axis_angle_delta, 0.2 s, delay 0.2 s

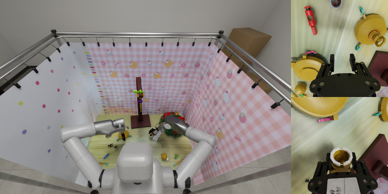R 406 -99 91, 0 53 -85, 46 75 47, 42. L 341 157 159, 0 -1 -100, 96 29 -1, 32. Camera -113 -31 1173, 69 0 -72, 0 -100 1

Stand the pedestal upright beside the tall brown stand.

right position: 2.3 3.5 0.5; rotation: 0.73 0.46 -0.50 18.0; gripper: 3.0
left position: -3.1 -2.0 0.7; rotation: 0.03 0.00 1.00 18.1; gripper: 3.3
